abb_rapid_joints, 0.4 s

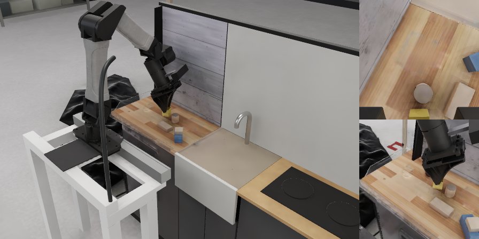R joints 6 97 55 -38 28 69, 303 -13 45, 20 -45 -87, -91 -41 0, 24. Camera -515 -940 714, 60 62 -50, 72 -69 0
MoveAbsJ [5.7,96.8,54.7,-37.9,27.8,68.8], vmax, fine, tool0;
g_MoveTo 23.6;

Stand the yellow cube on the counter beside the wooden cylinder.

MoveAbsJ [5.1,97.6,52.3,-34.9,26.8,67.2], vmax, fine, tool0;
g_MoveTo 0.0;
